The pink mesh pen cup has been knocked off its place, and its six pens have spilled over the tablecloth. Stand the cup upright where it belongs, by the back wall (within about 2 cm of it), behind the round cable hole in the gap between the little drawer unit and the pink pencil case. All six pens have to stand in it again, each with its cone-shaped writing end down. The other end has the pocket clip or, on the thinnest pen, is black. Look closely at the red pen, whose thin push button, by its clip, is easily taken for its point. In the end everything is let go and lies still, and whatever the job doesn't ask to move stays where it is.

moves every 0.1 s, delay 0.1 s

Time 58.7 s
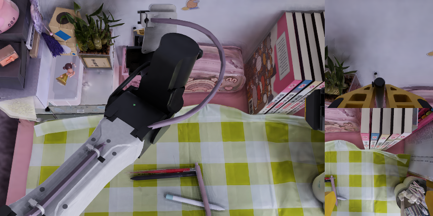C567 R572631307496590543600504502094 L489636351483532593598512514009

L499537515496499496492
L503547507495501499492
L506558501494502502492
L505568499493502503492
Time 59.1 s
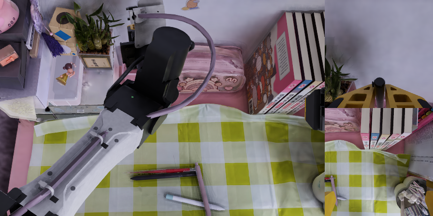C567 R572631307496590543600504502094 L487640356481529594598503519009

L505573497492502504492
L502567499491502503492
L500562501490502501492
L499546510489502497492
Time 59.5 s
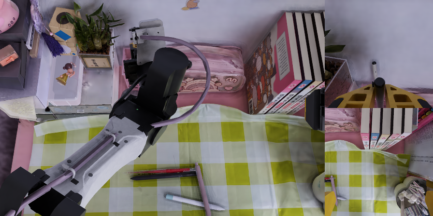C567 R572631307496590543600504502094 L487655356481531593598503519009

L498533517488502494492
L499528518488502493492
L502523518490502491492
L506518508493502494492
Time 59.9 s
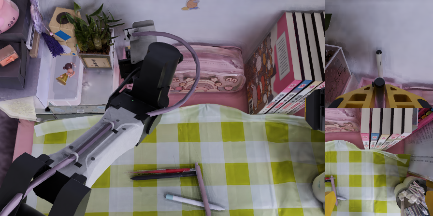C567 R572631307496590543600504502094 L483663359482541589598500520009

L508515499496502497492
L508512498497502499514
L508512498497502500511
L507512498497503501508
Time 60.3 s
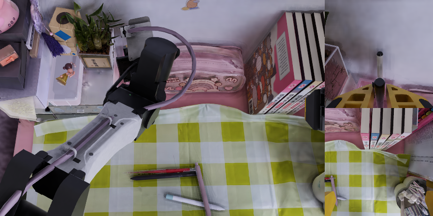C567 R572631307496590543600504502094 L483664360483544588598496521015

L507512498497503501500
L507512498497503501500
L507512498497503501500
L505496497500502499500
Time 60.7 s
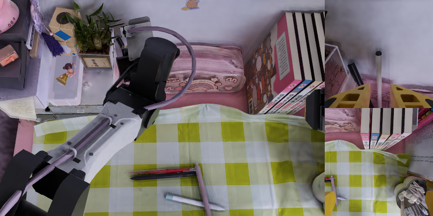C567 R572631307496590543600504502094 L483664360484544588598496520019

L502479496504501498500
L503470488504501498500
L505462480504500499500
L509458465499500499511
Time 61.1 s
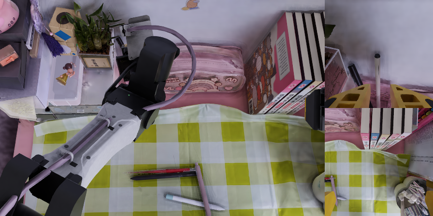C567 R572631307496590543600504502094 L484660359485543589598495519019

L510458455495499498511
L508465463496498497506
L505468477500497495500
L501479486500497496500
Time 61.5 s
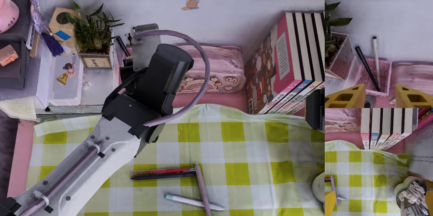C567 R572631307496590543600504502094 L487653345486552584599498517029

L500488488499497498500
L501487490500498498500
L502484491501498498500
L501481492501498498500
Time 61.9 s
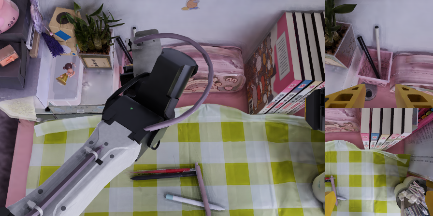C567 R572631307496590543600504502094 L487654341486557581598499518030

L501482492501498498500
L501482493501499498500
L501483495503499498500
L501482498504499498500
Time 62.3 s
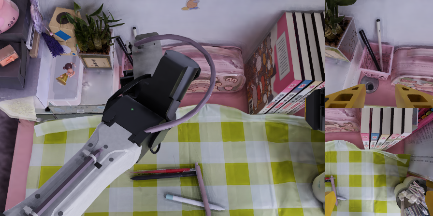C567 R572631307496590543600504502094 L487654338485560579598500519030

L501484499504499498500
L501485499503499498500
L501485499503499498500
L501485500503499499500
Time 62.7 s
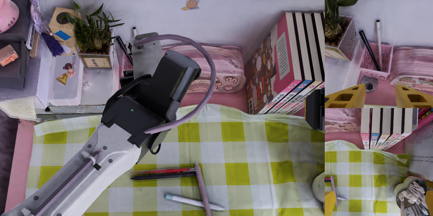C567 R572631307496590543600504502094 L488653338485560579598499519030

L500486500503499499500
L499491500
L499496500
hold
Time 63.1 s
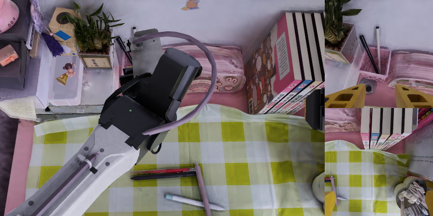C567 R572631307496590543600504502094 L488650338486558580598497519030

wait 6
L500502500
hold
L500502500
L503504490498500500500
L506505481496500500500
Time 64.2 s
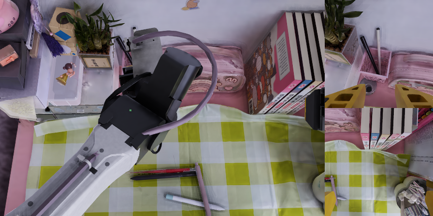C567 R572631307496590543600504502094 L488649338485558580598498520030

L511508472489500497500
L512508468484499495500
L517508471482499491500
L524513474481499489500
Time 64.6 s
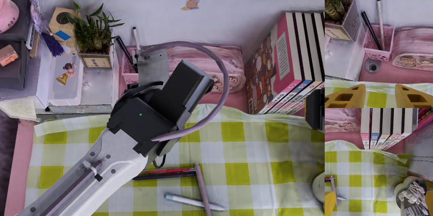C567 R572631307496590543600504502094 L490653327484570570598504519030

L527524475477499490500
L528531475475499491500
L529533475474499491500
L529532474474499491500
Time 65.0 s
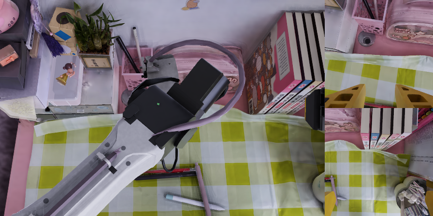C567 R572631307496590543600504502094 L496658319487585551598503519030

L529533474473499491500
L529534473473499491500
L529535473472499491500
L528535472472500492500
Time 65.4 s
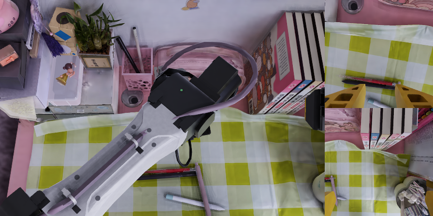C567 R572631307496590543600504502094 L503666312493596528598502520030

L528535473471500492500
L527535473471500492500
L526535474471500492500
L523532475473499493500
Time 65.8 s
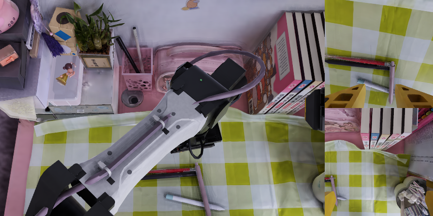C567 R572631307496590543600504502094 L510676304498600500598502519030

L518526480478499493500
L514523484483499494500
L511519486487500495500
L509519488489500496500
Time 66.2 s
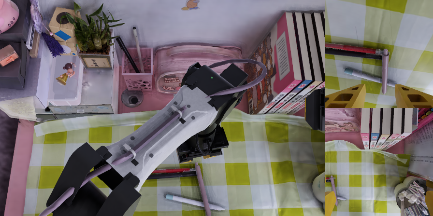C567 R572631307496590543600504502094 L515684299502598482598502520030

L506519490491501497500
L504519490491501498500
L503520490491501499500
L502521490491500499500
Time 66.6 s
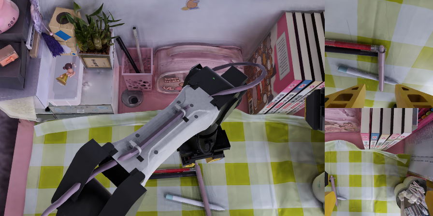C567 R572631307496590543600504502094 L517686297504597477598501520030

L502521490492500499500
L502519490492500499500
L500518490492500500500
L499517490493500501500
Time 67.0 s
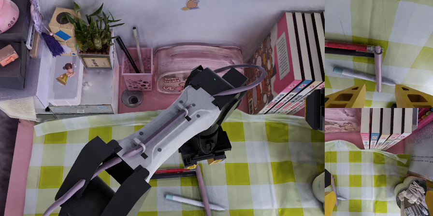C567 R572631307496590543600504502094 L518688297506596474598500520030

L498515491494501501500
L498514492494501500500
L498514492494501500500
L498514492494501501500
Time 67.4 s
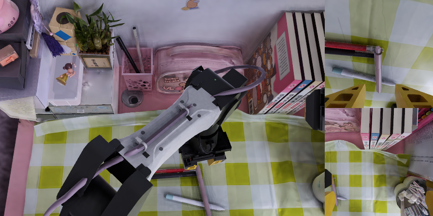C567 R572631307496590543600504502094 L518689296505596473598500520030

L498512493496500501500
L499507496
L500502498
hold
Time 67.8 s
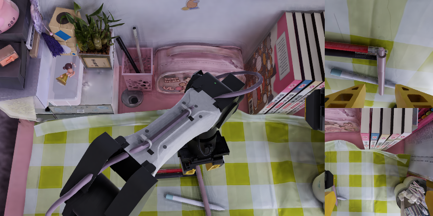C567 R572631307496590543600504502094 L517692295505595469598502519030

hold
hold
L502509492499500500500
L504518484498500499500
L503523482497500500500
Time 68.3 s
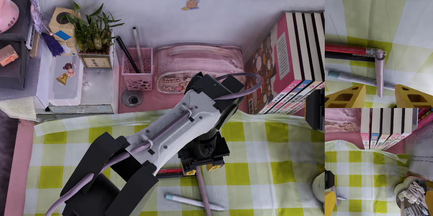C567 R572631307496590543600504502094 L518694294505595469598501519030

L501522485497499501500
L500516492498499502500
L498514494498498503500
L499510496
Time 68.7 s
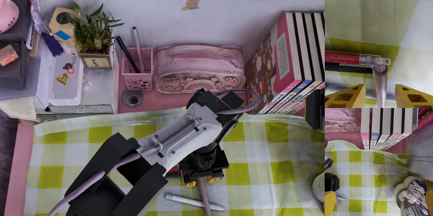C567 R572631307496590543600504502094 L518702289504594466598502517030

L499507498
L500505499
L500505498
L500504498
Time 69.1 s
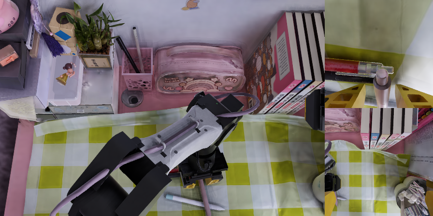C567 R572631307496590543600504502094 L518704289504594466598502518030

L500502498
L500496504502498500500
L501491509503498499500
L501491509503498499470
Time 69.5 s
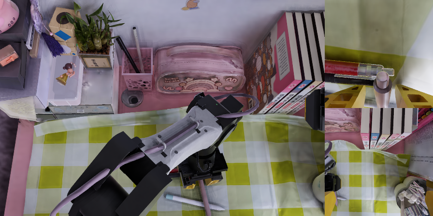C567 R572631307496590543600504502094 L518704289504594466598502518030

L502491508503498499470
L503491508504499499491
L503491508504499499491
L503491508504498499491
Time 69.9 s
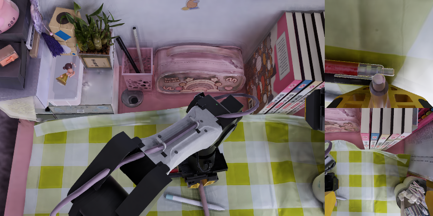C567 R572631307496590543600504502094 L518704289504594466598502518010

L503482508504498499491
L504473508504499499491
L502459508504499499491
L502449509505499498491
L501451512508499498491
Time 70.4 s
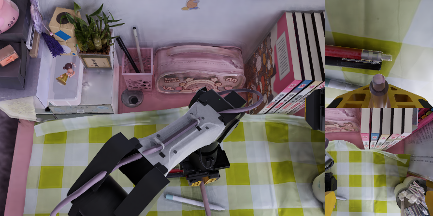C567 R572631307496590543600504502094 L518698289502594465598504519010

L500459515510498498491
L498474512508498500491
L497483508505499501491
L497488505504499500491
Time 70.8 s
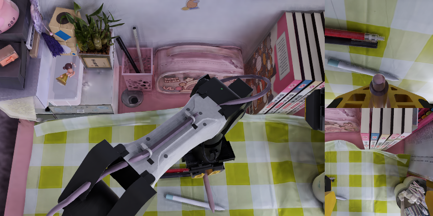C567 R572631307496590543600504502094 L519689292504596471598502519010

L498489505503499499491
L498490504503499499491
L498490504503499499491
L498490504503499499491
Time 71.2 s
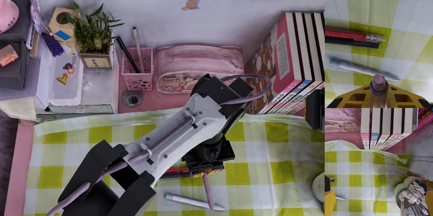C567 R572631307496590543600504502094 L519689292503596471598503519010

L499492503
L499495502
L499498501
hold
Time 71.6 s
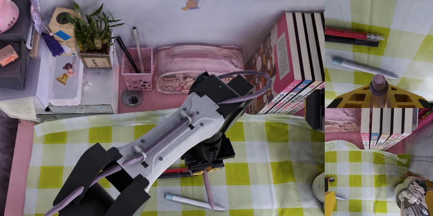C567 R572631307496590543600504502094 L518686293504596474598501520010

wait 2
L500486506506500501491
L499472511513500501491
L496465519519499503491
L491464523523498506491
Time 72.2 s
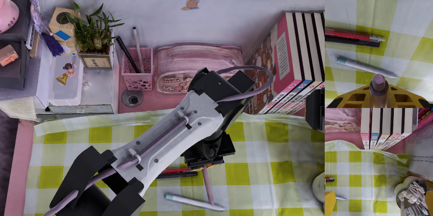C567 R572631307496590543600504502094 L518681295504598481598501521010

L487470526523497510491
L484476527523496512491
L485478530525496511491
L485477532526496511491
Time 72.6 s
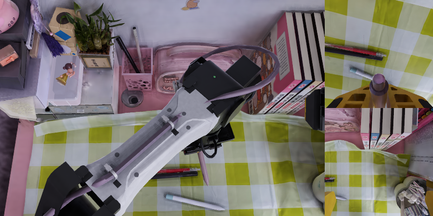C567 R572631307496590543600504502094 L513670304497600504597502526010

L484474534527495511491
L485473538527495510491
L479479538526494512491
L474485538525493514491
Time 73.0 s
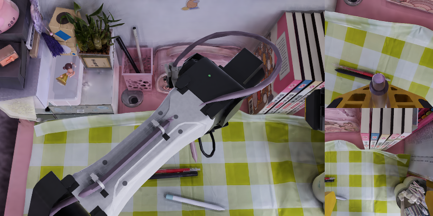C567 R572631307496590543600504502094 L508662314486595528595504532010

L479492526517495511491
L477495524516495513491
L476496525517495514491
L476492529520495515491
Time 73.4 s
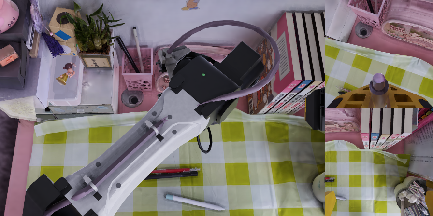C567 R572631307496590543600504502094 L503656323477586546592505538010

L474488531522495516491
L474485533523495516491
L473484532522495517491
L471486531521495518491
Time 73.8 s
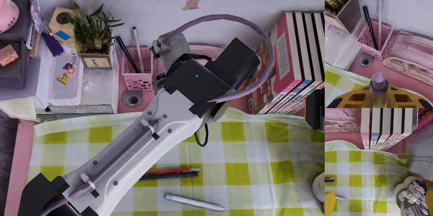C567 R572631307496590543600504502094 L498651333467570564590501545010

L471487530521495519491
L470490529520495520491
L469492528518494521491
L471509525509495522491
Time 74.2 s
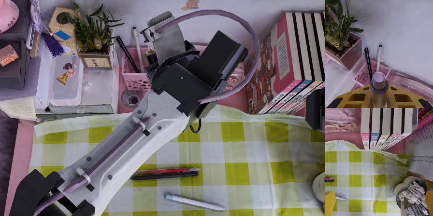C567 R572631307496590543600504502094 L492645346458545579587493550010

L474525522502496522491
L481536520497497520491
L488552512493499517491
L495566505490501514491
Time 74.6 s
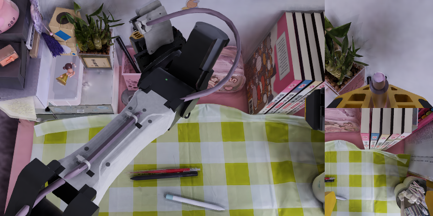C567 R572631307496590543600504502094 L485643354450529582584494553010

L499572499489502512491
L501571497491502509491
L500568499490502506491
L499567500488503504491
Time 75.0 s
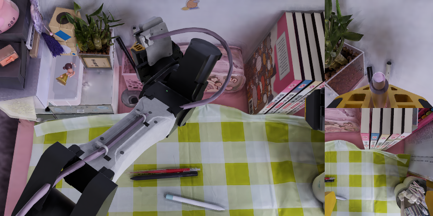C567 R572631307496590543600504502094 L484657355450529581585500553010

L500554507487502499491
L500541514485502495491
L500535515486501492491
L502530516490501490491
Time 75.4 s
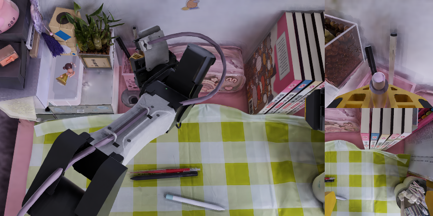C567 R572631307496590543600504502094 L482668357450540577585507552010

L505526506494501494491
L507522498496501498491
L507519496497501500514
L506519496496501501512
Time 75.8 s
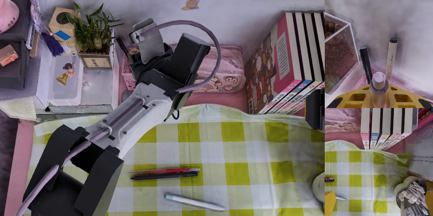C567 R572631307496590543600504502094 L482669360453545576585502552011

L505519497496502502508
L505518498496502502500
L506518498496502502500
L506518498497502502500
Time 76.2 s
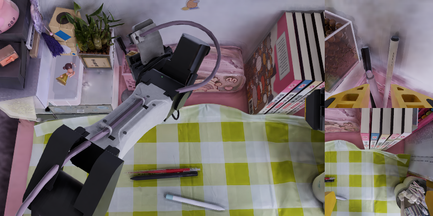C567 R572631307496590543600504502094 L482670359453546575585501552021

L504501498500501500500
L503483497504501498500
L507465494506501497500
L510448490509501497500
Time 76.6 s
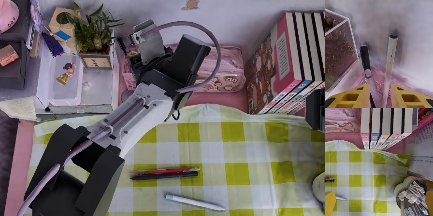C567 R572631307496590543600504502094 L482670359453546575585502552021

L516446480506501497510
L519450474504500497510
L519459473503499496505
L512469482505498495500
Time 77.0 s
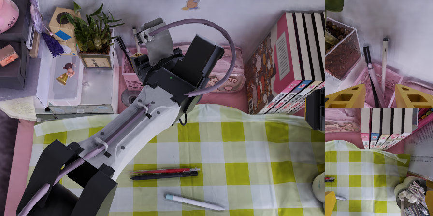C567 R572631307496590543600504502094 L488661352455548576587504549030

L509476485504497495500
L506480484502497497500
L507480485502497497500
L508481487503498496500
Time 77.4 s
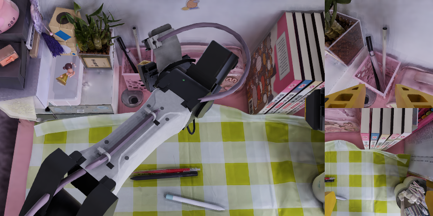C567 R572631307496590543600504502094 L491659346455551573587506549030

L506482490503498496500
L505484492503498497500
L505485493503498497500
L506486493502499498500
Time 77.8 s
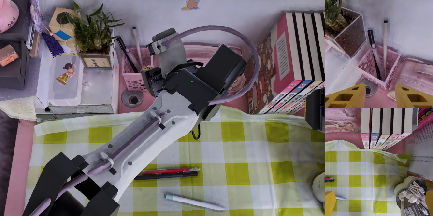C567 R572631307496590543600504502094 L493658343454553571586506550030

L505488492
L505490494
L503490497
L501490498
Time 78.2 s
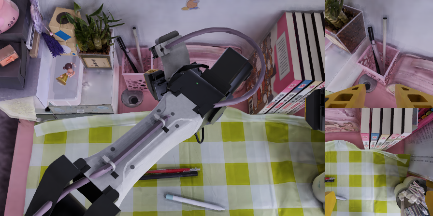C567 R572631307496590543600504502094 L494658341455554571586506550030

L500490499
L500490499
L500490499
L500490500
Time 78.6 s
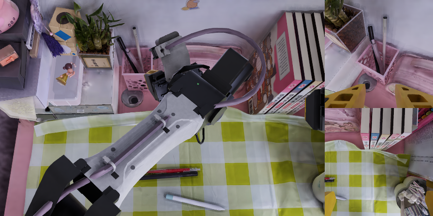C567 R572631307496590543600504502094 L494658340455554571586506551030

L500491500
L499492500
L499493499
L499495499
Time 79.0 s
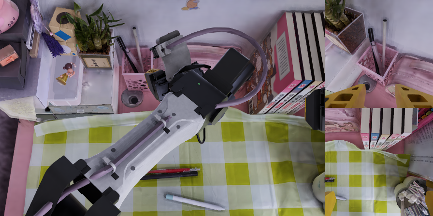C567 R572631307496590543600504502094 L495657340454553572586505551030

L500496500
hold
hold
hold
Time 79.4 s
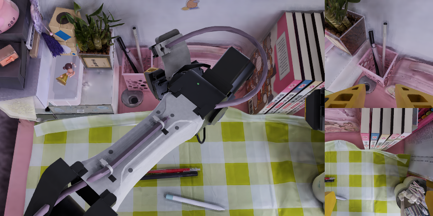C567 R572631307496590543600504502094 L494655340455552572586504551030

hold
L505502492497502501492
L510503485495504502492
L515504481492510503500
L517505480490514503500
L513508480486518505500
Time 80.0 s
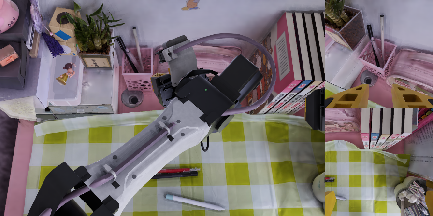C567 R572631307496590543600504502094 L498655336457554572588509546023

L511515479483520508500
L511522480481522510500
L513525480480523511500
L513525480480523511500
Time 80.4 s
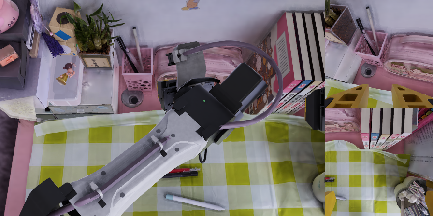C567 R572631307496590543600504502094 L502654331467561572594518528023

L513524480481523511500
L512524479480524511500
L511525478480524511500
L511526477480524511500
